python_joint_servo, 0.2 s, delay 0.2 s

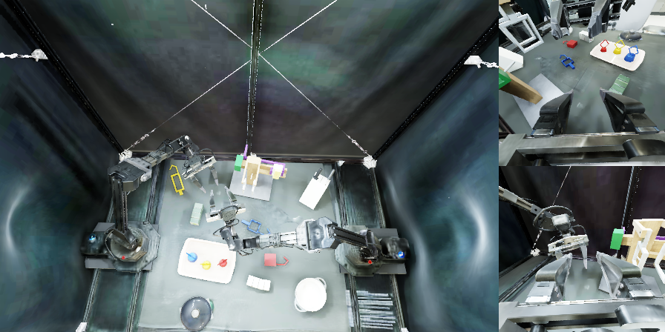R joints 1 43 -15 -101 78 124, 187 114 193, 95 31 7, 32 -95 -6, 48. L joints 64 28 6 -51 94 138, 236 160 106, -73 -50 -46, -52 85 -9, 53. Camera -205 21 1227, 44 -2 -90, 1 -100 3
right.servo_j([0.026, 0.748, -0.267, -1.765, 1.364, 2.161])
right.gripper.move(0.048)
left.servo_j([1.111, 0.492, 0.103, -0.891, 1.645, 2.409])
left.gripper.move(0.053)

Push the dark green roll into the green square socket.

right.servo_j([0.006, 0.814, -0.232, -1.863, 1.368, 2.284])
left.servo_j([1.078, 0.548, 0.044, -0.727, 1.747, 2.511])
left.gripper.move(0.054)
